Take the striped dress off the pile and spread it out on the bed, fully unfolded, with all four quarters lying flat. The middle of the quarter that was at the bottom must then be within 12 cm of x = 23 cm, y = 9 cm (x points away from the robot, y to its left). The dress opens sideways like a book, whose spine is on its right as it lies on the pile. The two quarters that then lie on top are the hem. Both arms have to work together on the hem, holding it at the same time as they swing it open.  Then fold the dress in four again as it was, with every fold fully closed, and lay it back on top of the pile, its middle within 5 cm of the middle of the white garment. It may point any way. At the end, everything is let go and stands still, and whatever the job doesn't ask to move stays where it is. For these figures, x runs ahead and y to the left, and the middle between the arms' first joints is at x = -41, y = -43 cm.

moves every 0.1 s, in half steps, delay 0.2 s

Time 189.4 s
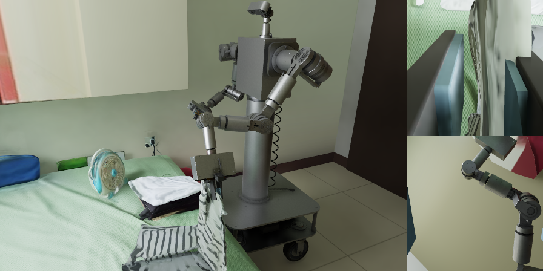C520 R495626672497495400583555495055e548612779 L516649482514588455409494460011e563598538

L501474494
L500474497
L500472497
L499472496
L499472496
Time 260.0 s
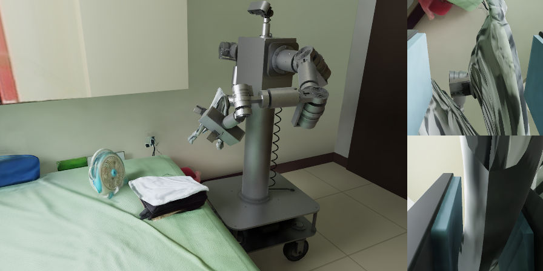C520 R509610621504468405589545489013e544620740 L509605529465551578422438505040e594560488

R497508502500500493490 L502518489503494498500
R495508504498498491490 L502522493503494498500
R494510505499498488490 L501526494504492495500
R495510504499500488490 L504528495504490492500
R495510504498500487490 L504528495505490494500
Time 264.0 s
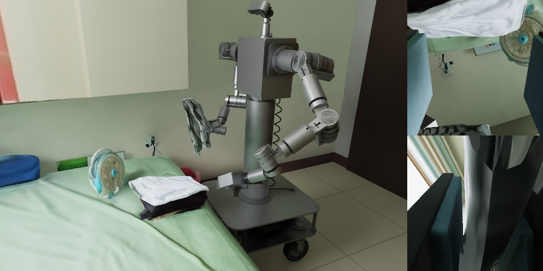C520 R501627630479461410594467492013e546620738 L522660523444555562418473450040e609580493

R494510505500502490490 L514524499501494494500
R494510505498502491490 L513524500499496496500
R492510503498502491490 L513524500499496496500
R494510502500502490490 L514524502501494494500
R495510504500500490490 L516526501502494496500
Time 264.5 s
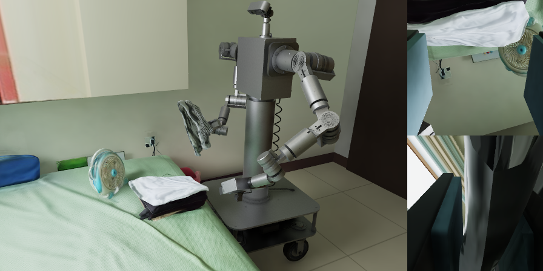C520 R500630632475461411591459493013e546620738 L525666523443557559419476446040e610582495

R494510505500500490490 L516526501502496496500
R494510505500502490490 L514526499501494494500
R494510505498502491490 L513524500501494494500
R490518507498502484490 L508514501
R486524508499502478490
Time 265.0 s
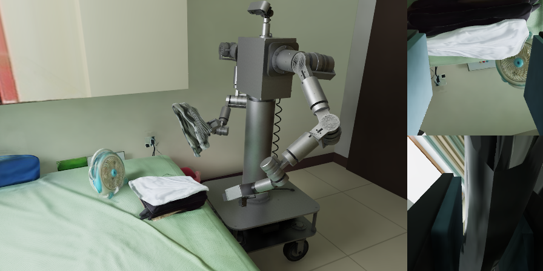C520 R498632633471463412586450493013e547620738 L529673523443559557422481441040e612585496

R486524508499502478490e495500504
R488524507497502480490e494500505
R489526508498502481490
R486526508500502480490
R491518504499502486490
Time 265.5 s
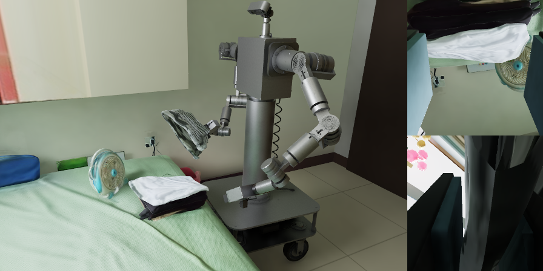C520 R495637635463467414575434493013e548620738 L530674523443559557422482440040e612585497

R492518506499502488490
R488524507500502483490
R488526507500502480490
R489522506499502486490
R489522506499502486490
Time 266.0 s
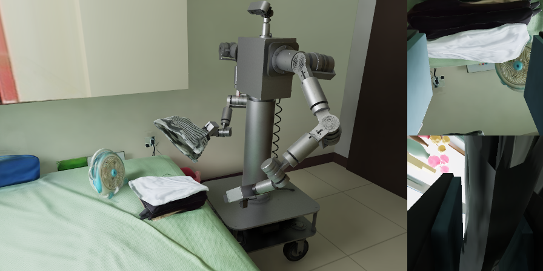C520 R493643637456472414563423493013e549620738 L530674523443559557422482440040e612585497

R489524506500502483490
R488528507500504483490
R489526506501504484490
R489524506501502484490e494500509
R490526507500502483490e492500509
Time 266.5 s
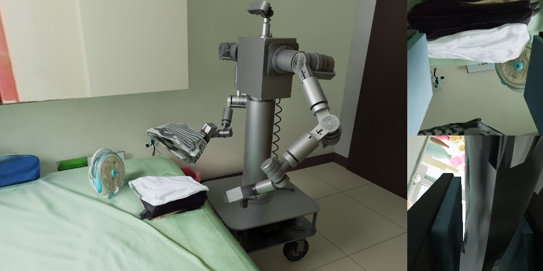C520 R490649639450478416550413493013e550620737 L530674523443559557422482440040e612585497

R490528507502502483490
R489528506502502483490
R490528507501502484490
R492528506501504484490
R492528506501504484490
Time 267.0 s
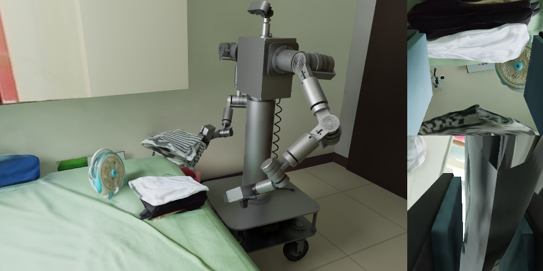C520 R488656640446486417535406493013e549620738 L530674523443559557422482440040e612585497

R492528506501502484490
R494520505503502490490
R494518505503502490490
R494526505502502486490
R492530506501504484490
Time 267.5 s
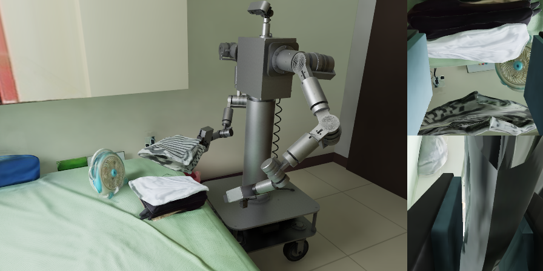C520 R486662642442494419522403492013e550620738 L530674523443559557422482440040e612585497

R492530506501504484490
R495518504502502489490
R495518504503502490490
R495522504502502489490
R495522504502502489490e486500505
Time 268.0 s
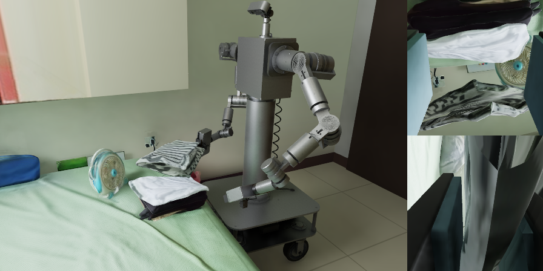C520 R484668643440502420509401491013e550620737 L530674523443559557422482440040e612585497

R495520504502502489490e488500507
R497518502501500492490
R495518504501500492490
R497514502502500493490
R498512504502502496490
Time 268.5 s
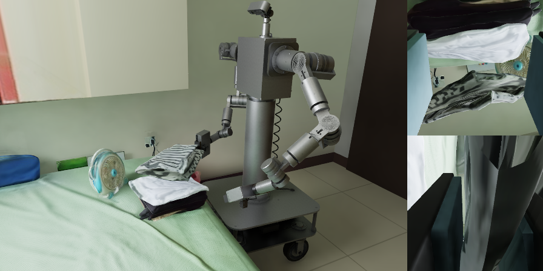C520 R483673644439508421498400491013e549620738 L530674523443559557422482440040e612585497

R498512504501502494490
R497514502502500493490
R498512501502500496490
R498510501502502496490
R498510501501500494490
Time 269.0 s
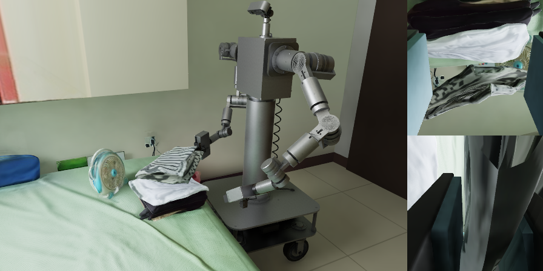C520 R483676645439512422493401491013e549620738 L530674523443559557422482440040e612585497

R498510501
R497510502503500498490
R498508504502502496490
R500506503
R498508501502500496490
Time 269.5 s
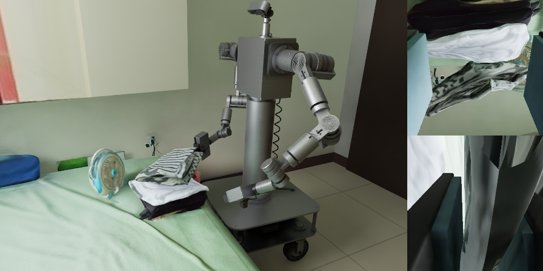C520 R482678645439514422489401491013e548620737 L530674523443559557422482440040e612585497

R498508501e489500508
R498506501
R500508500503500498490
R498508501
R500506503500500497490
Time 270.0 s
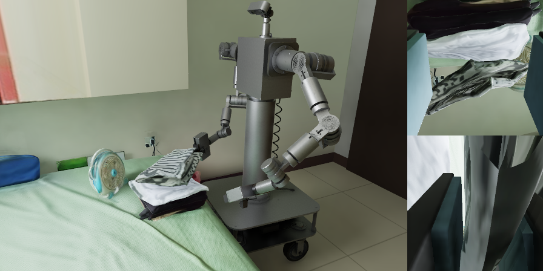C520 R482679645438516423486401491013e547620738 L530674523443559557422482440040e612585497

R501508502
R498508501500500497490
R498508501
R500504500
R500504500
